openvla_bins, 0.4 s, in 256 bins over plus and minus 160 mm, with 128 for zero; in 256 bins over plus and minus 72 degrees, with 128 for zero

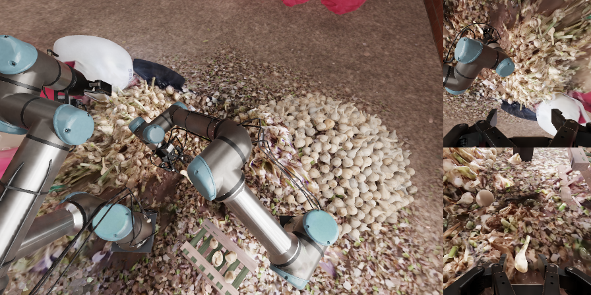R -213 99 1119, 51 66 56, -49 75 -44, 55. L -423 -185 742, 0 0 100, -100 0 0, 87. Camera 1130, 0 -50 -87

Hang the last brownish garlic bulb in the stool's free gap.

128 128 128 128 128 128 161 128 128 128 128 128 128 255
